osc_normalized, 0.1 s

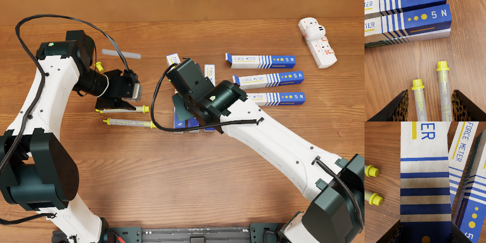R 355 9 157, 45 17 -87, 29 -96 -3, 32. L 365 165 149, -2 -58 -82, -98 17 -9, 38. Camera 68 26 801, 34 0 -94, -3 -100 -1

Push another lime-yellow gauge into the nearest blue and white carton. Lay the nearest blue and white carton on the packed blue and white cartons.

[0.032, 0.046, -0.054, 0.003, -0.002, -0.091, 0.39, 0.001, 0.071, -0.013, 0.031, 0.011, 0.017, 0.22]
